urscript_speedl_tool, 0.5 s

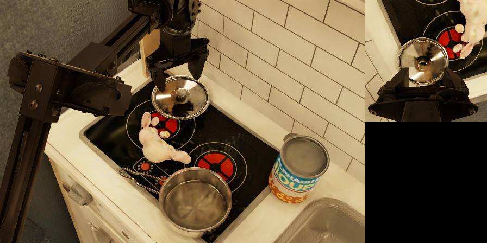R -9 556 519, 0 100 -3, -89 -1 -45, 50. Camera 609, 0 79 61, 100 0 0

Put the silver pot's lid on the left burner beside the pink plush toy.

halt
